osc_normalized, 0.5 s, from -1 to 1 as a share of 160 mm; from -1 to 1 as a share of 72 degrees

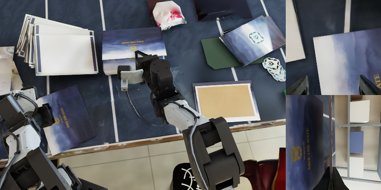R 464 185 108, 67 69 -26, 25 12 96, 2. L 188 427 30, 53 27 -80, 57 -82 10, 59. Camera 1 9 915, 38 13 -92, 34 -94 1

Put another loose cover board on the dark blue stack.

[-0.007, 0.010, -0.059, 0.002, -0.001, 0.001, 1.00, 0.000, 0.000, 0.000, 0.000, 0.000, 0.000, -0.22]
